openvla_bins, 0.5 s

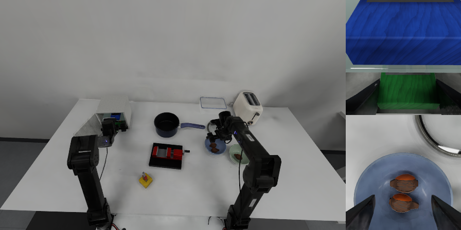R 265 154 870, -8 48 87, 98 -13 16, 62. L -386 67 997, -10 -32 94, 100 -4 9, 58. Camera 824, 3 -68 -73

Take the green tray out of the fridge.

128 128 128 128 128 128 177 134 163 93 128 128 128 135
